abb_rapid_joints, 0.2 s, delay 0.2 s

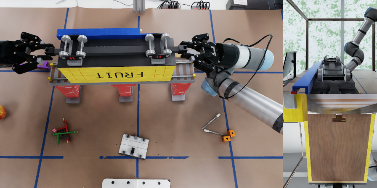R joints 47 -46 45 69 113 -138, 512 -156 321, -2 97 26, -100 -2 0, 38. L joints -55 -99 -103 -36 -237 136, 505 261 323, 2 -100 0, -100 -2 0, 38. Camera 188 -17 806, 35 -1 -94, -1 -100 1
T_ROB_R: MoveAbsJ [46.7,-46.4,45.1,69.2,113.3,-138.2], vmax, fine, tool0;
T_ROB_R: g_MoveTo 38.0;
T_ROB_L: MoveAbsJ [-55.1,-99.5,-103.2,-36.3,-237.2,136.4], vmax, fine, tool0;
T_ROB_L: g_MoveTo 38.1;

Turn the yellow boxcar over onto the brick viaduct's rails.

T_ROB_R: MoveAbsJ [46.7,-46.4,45.2,69.2,113.3,-138.2], vmax, fine, tool0;
T_ROB_R: g_MoveTo 0.0;
T_ROB_L: g_MoveTo 0.0;
